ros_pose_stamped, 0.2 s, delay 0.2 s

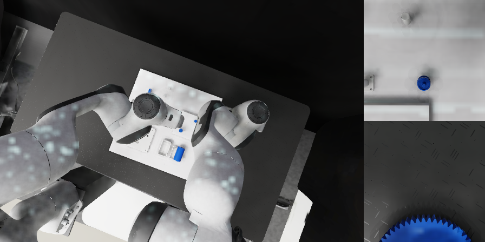R 574 -320 22, 0 0 -100, 0 -100 0, 32. L 473 -24 95, 0 0 -100, 1 -100 0, 38. Camera 448 -132 910, 4 2 -100, 35 -94 0
right_pose: {position: {x: 0.5744, y: -0.3202, z: 0.0223}, orientation: {x: -1.000, y: -0.001, z: 0.002, w: 0.000}}
right_gripper: {position: 0.0324}
left_pose: {position: {x: 0.4734, y: -0.0240, z: 0.0952}, orientation: {x: 1.000, y: 0.004, z: -0.001, w: 0.001}}
left_gripper: {position: 0.0384}

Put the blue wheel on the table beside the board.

right_pose: {position: {x: 0.5739, y: -0.3198, z: 0.0212}, orientation: {x: -1.000, y: -0.001, z: 0.001, w: 0.001}}
right_gripper: {position: 0.0506}
left_pose: {position: {x: 0.4785, y: -0.0242, z: 0.0912}, orientation: {x: 1.000, y: 0.003, z: -0.001, w: 0.001}}
left_gripper: {position: 0.0379}
